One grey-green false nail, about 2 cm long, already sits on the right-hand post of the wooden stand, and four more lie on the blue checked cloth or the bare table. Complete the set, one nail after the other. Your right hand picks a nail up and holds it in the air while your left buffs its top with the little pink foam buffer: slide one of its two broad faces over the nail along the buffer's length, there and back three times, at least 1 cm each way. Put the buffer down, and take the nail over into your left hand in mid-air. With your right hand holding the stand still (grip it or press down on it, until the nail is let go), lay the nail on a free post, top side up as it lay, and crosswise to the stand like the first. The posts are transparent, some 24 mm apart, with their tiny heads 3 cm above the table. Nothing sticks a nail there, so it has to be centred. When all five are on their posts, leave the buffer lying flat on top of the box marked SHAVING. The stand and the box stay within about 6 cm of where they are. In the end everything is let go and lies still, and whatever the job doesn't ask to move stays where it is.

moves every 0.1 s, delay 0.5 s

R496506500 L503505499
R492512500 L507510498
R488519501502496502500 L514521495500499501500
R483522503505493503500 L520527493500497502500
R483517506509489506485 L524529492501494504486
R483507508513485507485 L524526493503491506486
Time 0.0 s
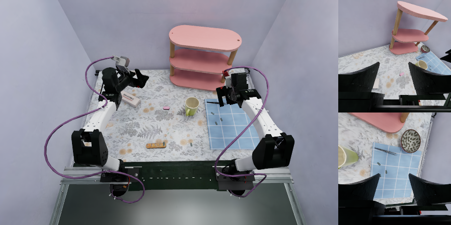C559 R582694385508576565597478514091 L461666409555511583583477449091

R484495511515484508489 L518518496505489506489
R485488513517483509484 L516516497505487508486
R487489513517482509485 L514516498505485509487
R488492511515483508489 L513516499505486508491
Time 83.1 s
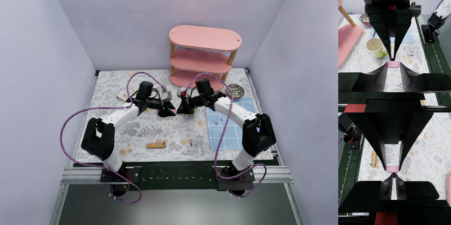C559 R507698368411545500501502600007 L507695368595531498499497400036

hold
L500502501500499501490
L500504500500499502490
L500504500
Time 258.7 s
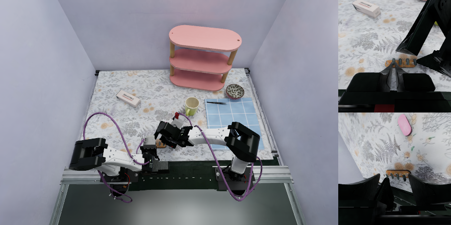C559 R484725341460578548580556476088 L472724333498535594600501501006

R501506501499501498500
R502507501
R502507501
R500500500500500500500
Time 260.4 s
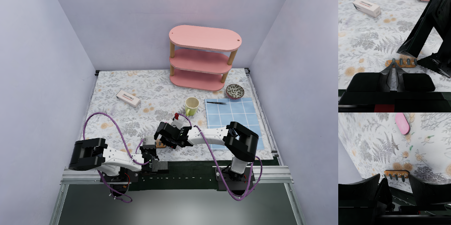C559 R484727340461579547580554476088 L471724333498535594600500502006

L501500501500499497500
L502499500500498495500
L502499500500499496500
L501499500
hold
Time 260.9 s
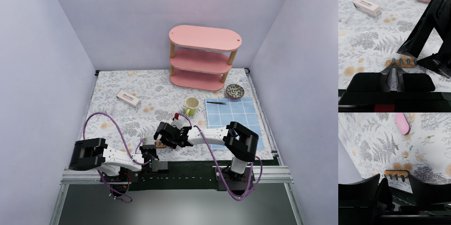C559 R484727340461579547580554476088 L471724334498535594600499503006

hold
hold
hold
hold
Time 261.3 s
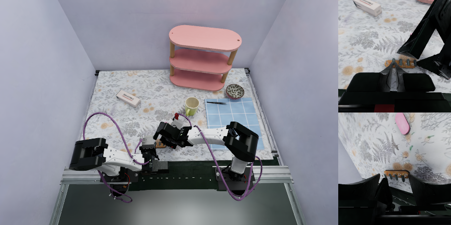C559 R484727340461579547580554476088 L471724334497535594600497504006

hold
hold
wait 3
L500503499499500500500
L501504498498499498500
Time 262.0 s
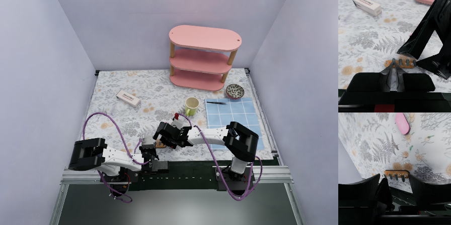C559 R484727340461579547580554476088 L472724334498535594600495504006

L501503498
L500502499499500500500
L500502499
L501502499
L500502499
L500502499
hold
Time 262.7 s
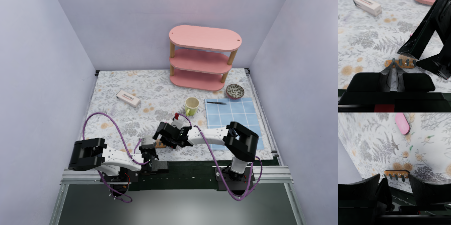C559 R484727340461579547580554476088 L471724334498535594600495505006

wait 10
L501503498498499498500
L502505497497498496500
L501503498498499497500
L501501499499499498500
L501499500
hold
hold
hold
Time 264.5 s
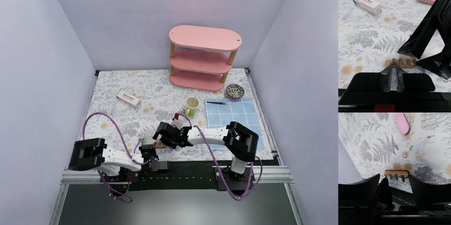C559 R484727340461579547580554476088 L472725333498536593600494505006

hold
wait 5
L501499500500500500512
L501499500501500500512
L501499500501500500510
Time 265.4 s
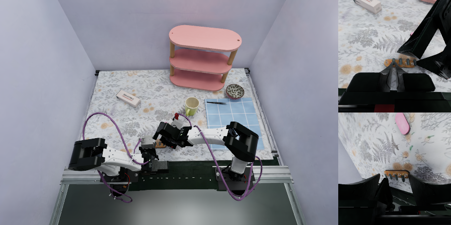C559 R484727340461579547580554476088 L472725333498537593600493505006

hold
hold
hold
hold
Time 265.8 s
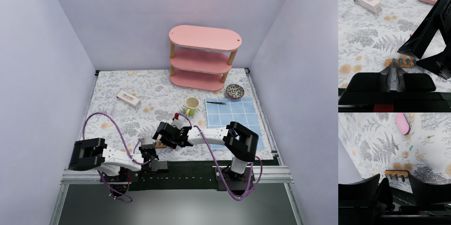C559 R484727340461579547580554476088 L472725333497537593600493506017

L501496502502501501500
L502493503504501501500
L502491505506501500500
L502489506507501500500
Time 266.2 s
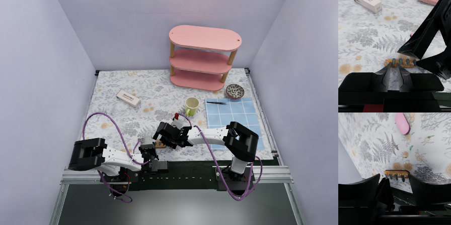C559 R484727340461579547580554476088 L471725333497537593599492506018

R501496501501500501500 L501490505507501500500
R501492502502501501500 L501491505506501500500
R501490503 L502488502505501500500
R502489503502501502500 L502485499505501500500
R502489503502501502500 L502482497504501500500
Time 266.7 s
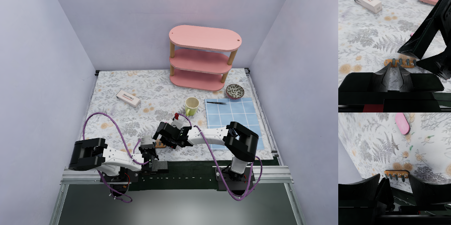C559 R484727340461579547580554476088 L471725333497536593600492506018

R502489503502501502500 L501482496504500500500
R502489503502501501500 L498484496504500501500
R502489503502501501500 L497488498504500502500
R502489503502501502500 L496490497504501502500
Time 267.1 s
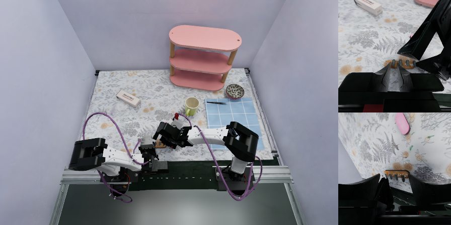C559 R484727340461579547580554476088 L471723334497535594600492506018

R501489503502501502500 L497490497504501502500
R501489503502501502500 L499489496504501501500
R501489503502501502500 L500489498503501501500
R501489503502501502500 L499491499503501501500
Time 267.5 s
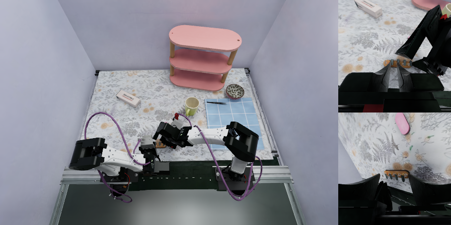C559 R484727340461579547580554476088 L473720332497534594599491507018

R501489503503501502500 L498493500503501501500
R501490503502501502500 L499494500503501501500
R501493504 L500495500503502501500
R501498503 L501495500503502501500
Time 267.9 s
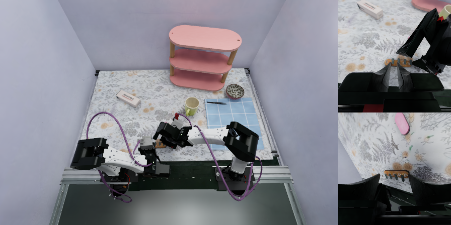C559 R484727340461579547580554476088 L472718331496533594599491507018

R501499503 L501496501503502501500
R501499502 L501496501503502501500
R501499503 L501496501502502501500
R501499503 L501496501502502501500
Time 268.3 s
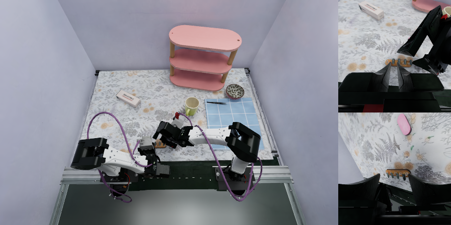C559 R484725340460578548579556476088 L472717331496533594599492508018

R501499503 L501496501502502501500
R501499503 L501496501503502501500
R501499503 L501496501503502501500
R501499503 L501496501502502501500
R500499502 L501496501
L501496501
L501496501
L501496501
L501496501
L501497501
hold
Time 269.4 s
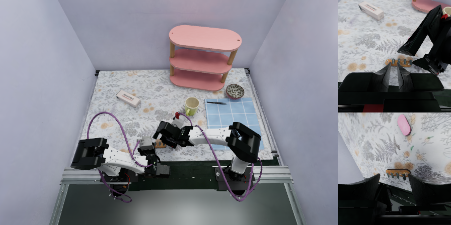C559 R484725340460578548580556476088 L472717331496533594599492507018

hold
hold
hold
R503501502502501499500
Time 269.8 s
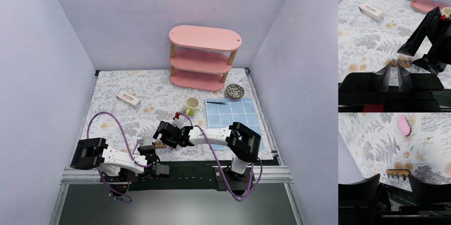C559 R484725341460578549580556476088 L472716331497532595600492506018

R506501504503503497500
R508501506504504496500
R511502507504504495500
R511497506504504496500
R510492506504503498500
R507483504504503501500
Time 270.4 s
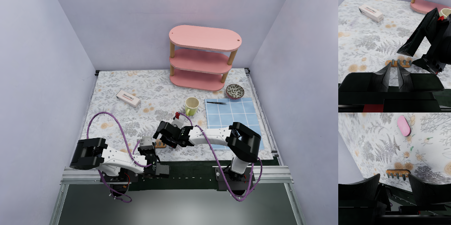C559 R484725341461578549580556476088 L472716331497531595600492506018

R505478503504502503500
R504476501503501504500 L497494503
R503477501503501504500 L494488506
R507488499 L494485511
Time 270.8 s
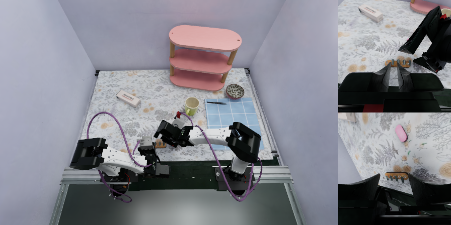C559 R486724343465577554580554475088 L472716331497531595600492506018

R511497498 L495485515501501501500
R519506496 L497491516501503504500
R526512495499500497500 L500496514501506505500
R530513494501499493493 L504499513500508505500
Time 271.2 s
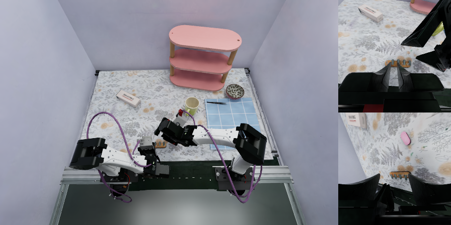C559 R487716344462572558577560477088 L472715331498531595600492505018

R530511495504497489493 L508500513500509505500
R528510495507496486482 L511501513499511504508
R530513494509495482487 L515503513498513503508
R532515494509495480479 L519505514497517503512
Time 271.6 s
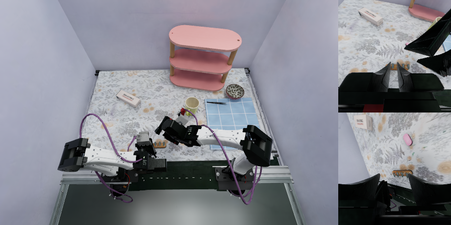C559 R490713343460570559576562477088 L470710335500531595599490503018

R531515492510495479487 L524504516497521502507
R530514492510495479480 L529504518497526501513
R530514493511495479488 L533502520498531500509
R530515494511495479481 L537501520499534500513
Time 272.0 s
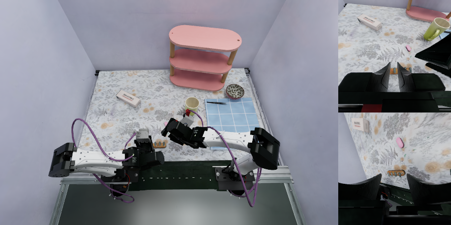C559 R496713343463570562579559480074 L469709339504529596600493498022

R530514495512495479488 L540499519500537499508
R530514495512496480482 L543497517501539498513
R529512495513496480490 L543497516501539497508
R529512495513496480493 L543498514502540497510
